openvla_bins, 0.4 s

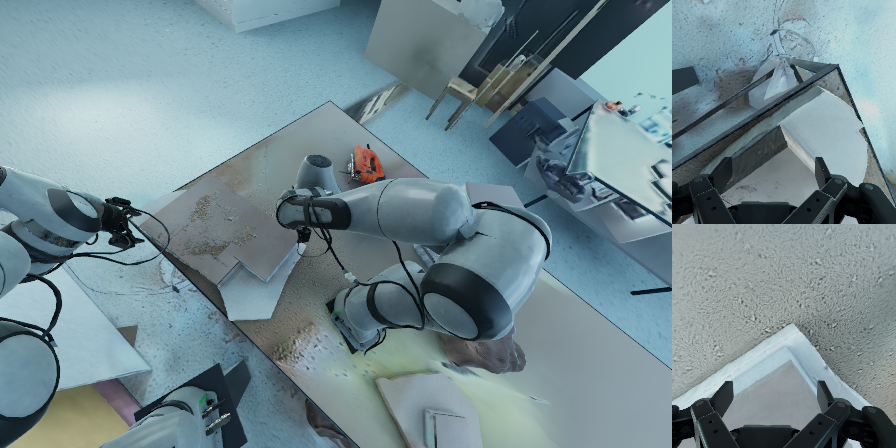R -157 32 852, -32 57 76, 44 80 -42, 90. L -638 14 731, -7 25 97, -29 -93 22, 89. Camera 919, 25 -43 -87

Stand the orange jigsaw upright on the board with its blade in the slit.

144 112 124 128 128 128 255 140 132 118 130 134 124 254
